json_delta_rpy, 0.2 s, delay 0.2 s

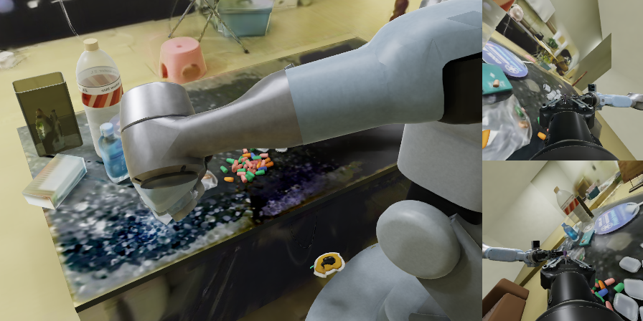R 523 67 116, 30 92 -23, 60 -37 -71, 4. L 532 75 123, 40 -90 -15, -60 -38 70, 4. Camera -129 682 762, 54 -55 -64, -71 -71 1

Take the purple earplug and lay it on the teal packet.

{"right": {"position": {"x": 0.4, "y": -0.4, "z": 0.0}, "grip": 0.18}, "left": {"position": {"x": 0.5, "y": 0.2, "z": 0.5}, "grip": 0.03}}
